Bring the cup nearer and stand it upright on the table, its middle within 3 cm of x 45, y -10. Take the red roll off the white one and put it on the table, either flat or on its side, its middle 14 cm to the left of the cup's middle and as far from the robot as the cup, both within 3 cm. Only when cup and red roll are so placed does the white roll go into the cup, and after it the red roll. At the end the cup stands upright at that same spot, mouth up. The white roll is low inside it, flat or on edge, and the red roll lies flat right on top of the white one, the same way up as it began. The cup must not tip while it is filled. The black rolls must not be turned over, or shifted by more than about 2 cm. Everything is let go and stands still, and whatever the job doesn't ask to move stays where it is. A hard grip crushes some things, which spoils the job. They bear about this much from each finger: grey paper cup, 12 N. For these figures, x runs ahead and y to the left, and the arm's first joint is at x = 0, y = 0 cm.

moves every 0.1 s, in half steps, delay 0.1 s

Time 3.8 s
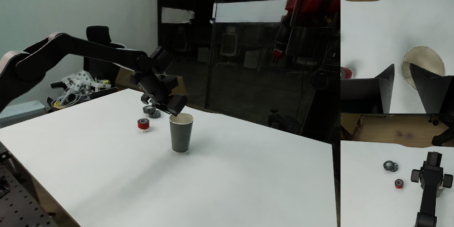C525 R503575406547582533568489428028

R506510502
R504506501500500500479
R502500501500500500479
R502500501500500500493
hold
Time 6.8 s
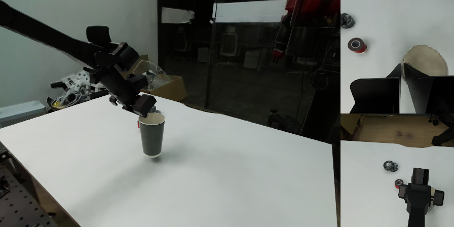C525 R475571392547582533569490428005

R463510471
R477506482
R492500493
hold
hold
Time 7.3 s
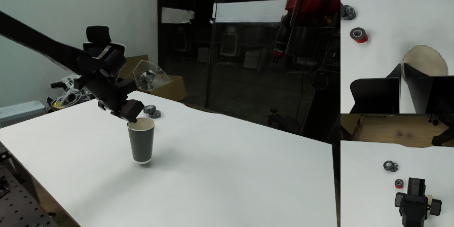C525 R470572388547582533569489428005

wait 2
R500510500
R501520498
R501522498
R501520498
R500510500500500500522
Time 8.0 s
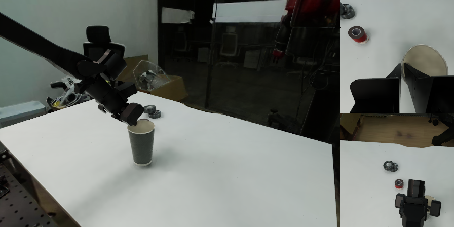C525 R470575388547582533569490428005

R500504500500500500522
R498504499500500500512
hold
hold
hold
